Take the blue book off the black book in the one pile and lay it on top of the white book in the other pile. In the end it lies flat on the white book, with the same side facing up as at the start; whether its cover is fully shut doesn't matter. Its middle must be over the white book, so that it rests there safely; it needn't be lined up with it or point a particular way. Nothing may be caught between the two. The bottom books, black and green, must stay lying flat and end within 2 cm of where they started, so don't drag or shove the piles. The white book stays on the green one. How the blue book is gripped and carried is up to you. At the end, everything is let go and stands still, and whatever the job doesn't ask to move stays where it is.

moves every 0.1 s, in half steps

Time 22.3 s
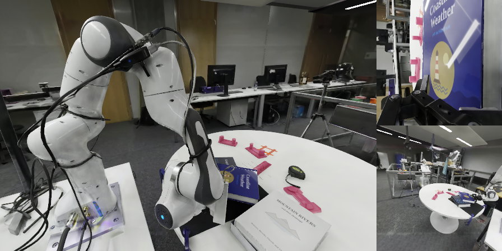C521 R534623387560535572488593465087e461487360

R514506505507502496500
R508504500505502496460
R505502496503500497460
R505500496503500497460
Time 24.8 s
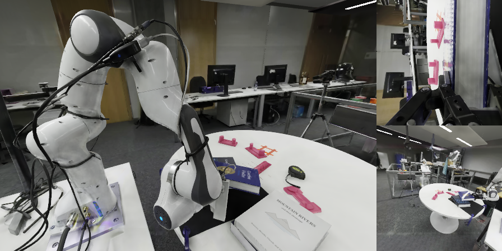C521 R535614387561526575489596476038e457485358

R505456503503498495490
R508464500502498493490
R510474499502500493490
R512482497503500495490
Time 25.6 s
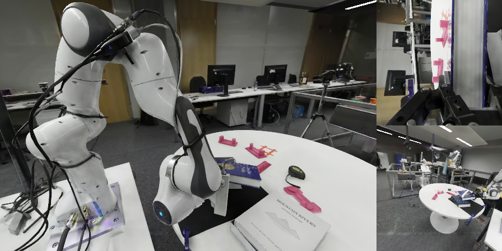C521 R535608388561525575491597476038e454482358

R506500500
R506502500
R506504498
R504506499
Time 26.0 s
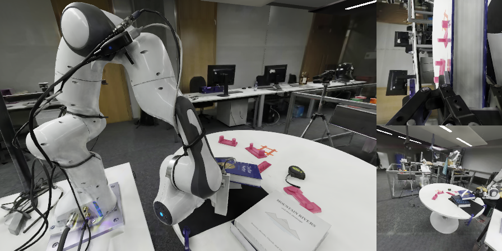C521 R536608388561523576492597477038e454482358

R502508499
R502508499
R500506500
hold
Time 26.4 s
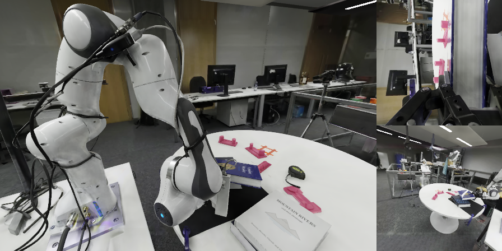C521 R536609388561523576491597477038e455482358

hold
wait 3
R499478498
R499458498
R502434483499506498490
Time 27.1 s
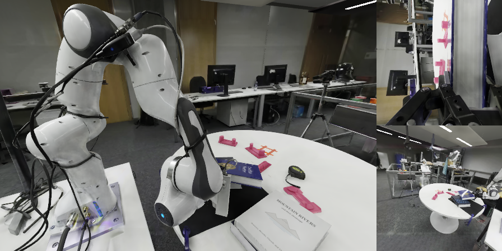C521 R537607387561523576492597477038e454482358

R502414468499512498490
R501416444502522499490
R500426425502530499490
R500448402502534501490
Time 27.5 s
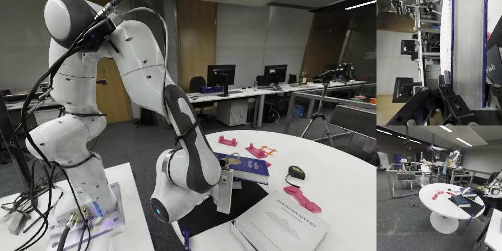C521 R539598382566520573493598480038e448477358

R505466389504538501490
R510482379504536501490
R514492378504536499490
R517498379506532498490
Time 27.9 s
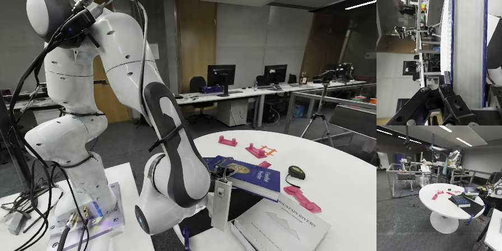C521 R540595362577519561490598483038e444476354

R522502382507530496490
R526514383507528496490
R530522382505528496490
R533532385505528496490
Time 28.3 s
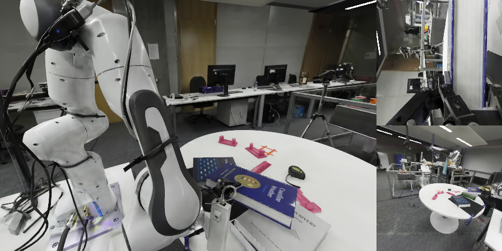C521 R541595348584516552490599487038e445478350

R534538389503526497490
R531542402504524499490
R528544414502524499490
R525544431502520499490
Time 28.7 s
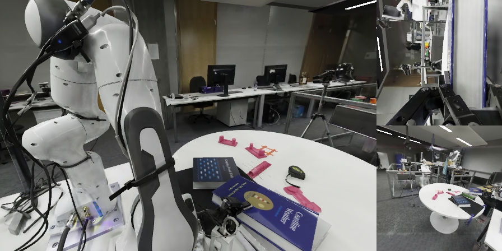C521 R544601331590514541489599490038e451483344

R522544444502516499490
R518540460499510498490
R517538471499508498490
R513528480
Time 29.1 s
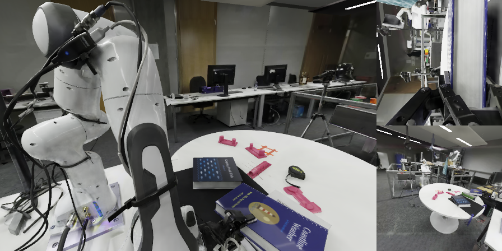C521 R545606326591514538489599491038e455487342

R511518487
R510510491
R509504494
R507502496
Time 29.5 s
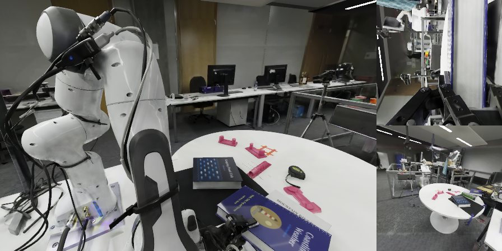C521 R546607324592513537489599492038e457489341

R504502499
R503504503
R502504506
R502504506
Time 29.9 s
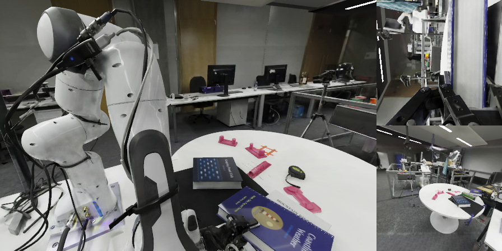C521 R547607324592513536490599491038e457489341

R499502504
hold
hold
hold
hold
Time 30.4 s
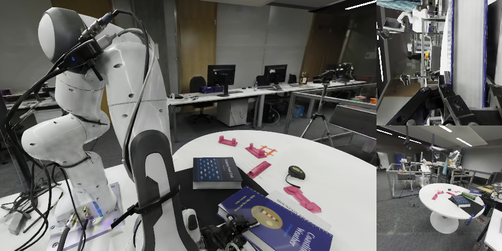C521 R547608325592513536490599491038e457489341

R499504498499498502540
R498508499499498502540
R499518498497498505540
R498534499494498510534
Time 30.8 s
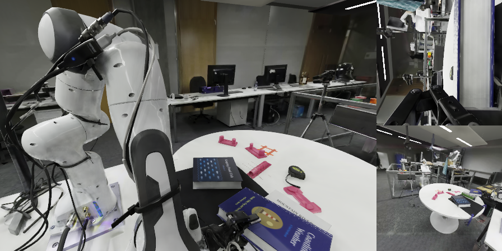C521 R548606325592511537492599491059e457489341

R496552499493498512525
R494566502492500517516
R492576502491500519508
R491584505491500521500
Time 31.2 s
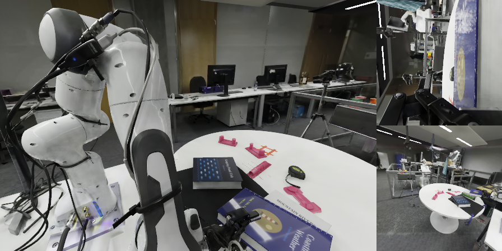C521 R549606325593510536493599490080e458490341

R491582505491498521506
R493576506491498519506
R493570506493498519506
R488566503493500519500
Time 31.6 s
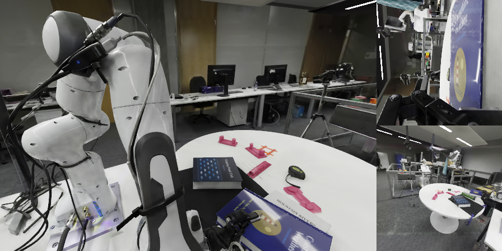C521 R549608325592512536492599489087e459491341

R488564503493498519500
R488562503493498519500
R488558503494498516500
R488546503495500514500
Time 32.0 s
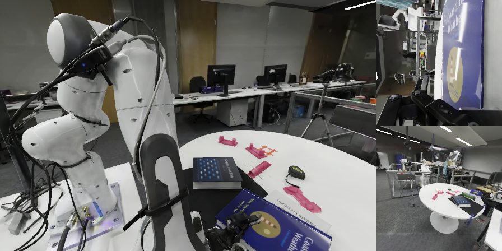C521 R549611325592516537488598487086e460492342

R487534499496500509500
R487530499498500509500
R489522497500500506500
R489516497
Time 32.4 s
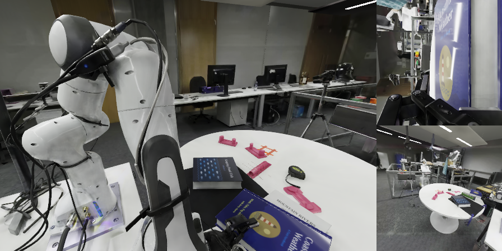C521 R548615325591519536485598486086e460492342

R482508495
R475502490
R462498483
R449496481
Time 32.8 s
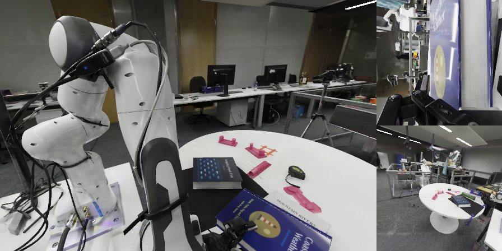C521 R547616324591521536483598486086e461493341

R429490474
R411482470
R426476479503498495500
R424442481502498493500
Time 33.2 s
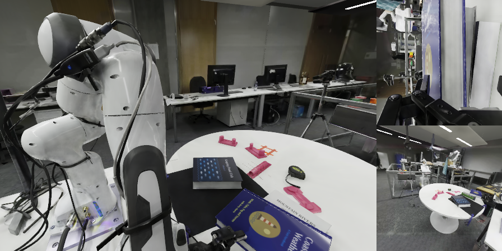C521 R537619319591523535481597485086e458492338

R425412485502498493500
R438376494502498493500
R452348499504498493500
R467372507507498494500
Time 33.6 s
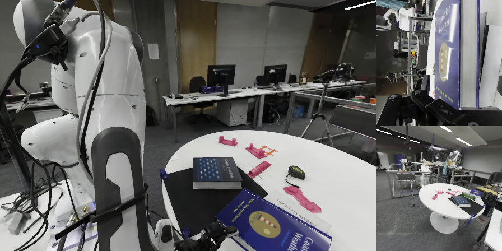C521 R530607315591522536483597483086e451485339

R474410511507500496500
R478450516506500500500
R479476516507500502500
R481486515507498502500
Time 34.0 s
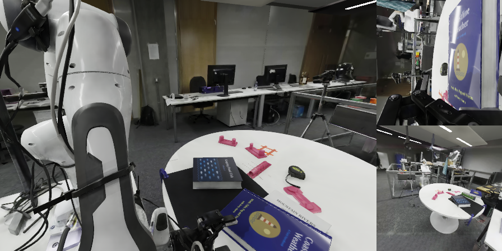C521 R529600316591520535484597484086e444479341

R485488512507498502500
R488486508
R493486504
R496488501
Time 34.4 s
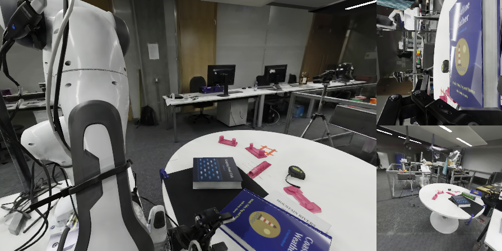C521 R528599317591521536483598486086e443478342

R498492501
hold
hold
R502504499
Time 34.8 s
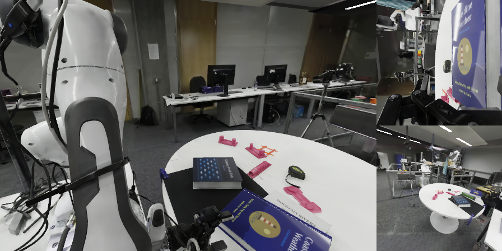C521 R527598317591520536484598487086e442478342

R502504499
R502504499
R502504499
R502504499
R502504499
R502504499
R502504499
R501504498
R501504498
R501504498
R501504498
R501504498
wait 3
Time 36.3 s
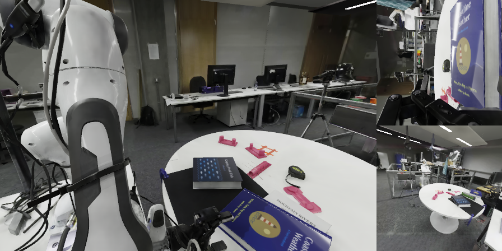C521 R527598317591520536483598487086e442478342

hold
hold
hold
hold
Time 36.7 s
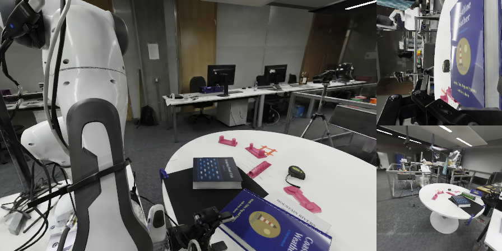C521 R527598317591520536483598486086e442478342

done
